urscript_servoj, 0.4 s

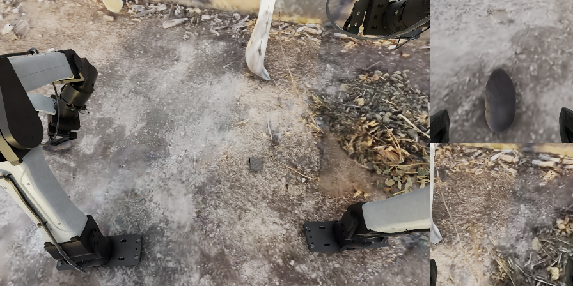R joints -8 90 91 -44 -1 0, 435 -371 293, 73 -10 -68, -13 -99 0, 98. L joints 6 120 85 -70 -48 -108, 325 472 87, -25 72 -65, 95 31 -2, 84. Camera -22 23 617, 46 -2 -89, -6 -100 -1
servoj([-0.1482, 1.5631, 1.5882, -0.7694, -0.0095, -0.0044]) # right
rq_move(2) # right
servoj([0.1071, 2.0896, 1.4893, -1.2199, -0.8357, -1.8817]) # left
rq_move(38) # left

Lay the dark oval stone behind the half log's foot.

servoj([-0.1482, 1.5663, 1.5882, -0.7694, -0.0095, -0.0044]) # right
rq_move(1) # right
servoj([0.1639, 2.1397, 1.4200, -1.0853, -0.8299, -1.8698]) # left
